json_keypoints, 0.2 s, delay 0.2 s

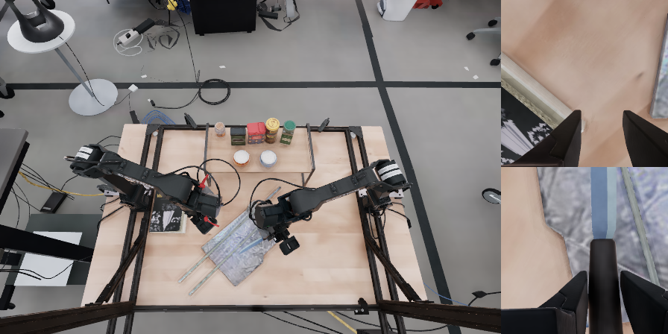R -136 -40 113, -21 27 -94, 86 51 -5, 19. L -69 219 127, 1 -2 -100, -72 -69 1, 25. Camera -307 52 1027, 43 -2 -90, 0 -100 3
{"right": {"points": [-110.6, -72.8, 225.3, -153.1, -50.2, 113.7, -119.3, -30.1, 111.8]}, "left": {"points": [-69.4, 221.3, 247.4, -84.9, 203.9, 127.6, -52.7, 234.8, 127.3]}}

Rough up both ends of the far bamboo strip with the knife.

{"right": {"points": [-122.3, -45.1, 185.3, -154.5, -23.1, 71.4, -138.9, -10.7, 71.1]}, "left": {"points": [-60.4, 255.0, 247.8, -75.7, 238.0, 127.9, -43.6, 269.1, 127.8]}}
